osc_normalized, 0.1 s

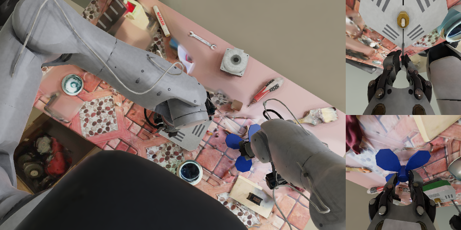R 373 -159 61, -1 0 -100, -83 56 0, 30. L 285 92 126, -17 14 -98, -66 -75 0, 7. Camera 198 8 1078, 13 8 -99, 54 -84 0

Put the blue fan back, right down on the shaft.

[0.003, -0.003, 0.012, 0.000, 0.000, 0.000, 1.00, 0.002, -0.003, -0.007, 0.000, 0.000, 0.000, 1.00]
